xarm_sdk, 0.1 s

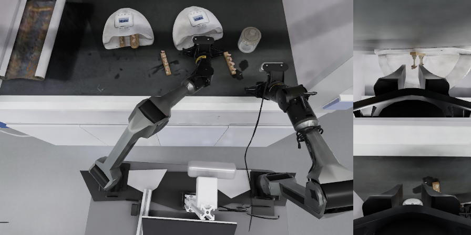R 332 -249 97, 53 4 -85, -6 100 1, 29. L 560 -36 45, 93 0 -37, -1 100 0, 23. Camera -44 40 852, 31 2 -95, 5 -100 0
right.set_servo_cartesian([332.1, -249.3, 97.4, 179.5, 32.1, -176.9])
right.set_gripper_position(285)
left.set_servo_cartesian([560.0, -35.6, 45.3, -179.3, 68.3, -179.0])
left.set_gripper_position(229)

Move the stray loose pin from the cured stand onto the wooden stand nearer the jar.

right.set_servo_cartesian([331.9, -249.3, 97.5, 179.6, 32.1, -176.9])
right.set_gripper_position(284)
left.set_servo_cartesian([559.3, -34.9, 42.4, -179.6, 68.1, -179.0])
left.set_gripper_position(238)
